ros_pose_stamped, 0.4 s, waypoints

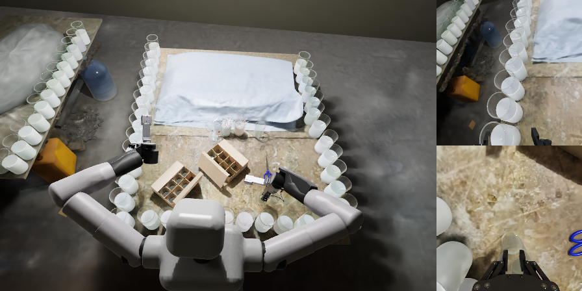R 344 -296 71, 4 10 -99, 94 -35 0, 18. L 513 358 285, 55 43 -71, 24 -90 -37, 70. Camera -105 -32 1320, 52 -1 -85, 3 -100 2
right_pose: {position: {x: 0.3442, y: -0.2965, z: 0.0708}, orientation: {x: -0.821, y: -0.569, z: -0.044, w: 0.028}}
right_gripper: {position: 0.0181}
left_pose: {position: {x: 0.5132, y: 0.3576, z: 0.2848}, orientation: {x: -0.924, y: -0.055, z: -0.310, w: 0.216}}
left_gripper: {position: 0.0700}

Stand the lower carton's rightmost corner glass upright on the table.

right_pose: {position: {x: 0.3433, y: -0.2959, z: 0.0581}, orientation: {x: -0.819, y: -0.572, z: -0.040, w: 0.029}}
right_gripper: {position: 0.0350}
left_pose: {position: {x: 0.5131, y: 0.3577, z: 0.2848}, orientation: {x: -0.924, y: -0.055, z: -0.310, w: 0.216}}
left_gripper: {position: 0.0703}
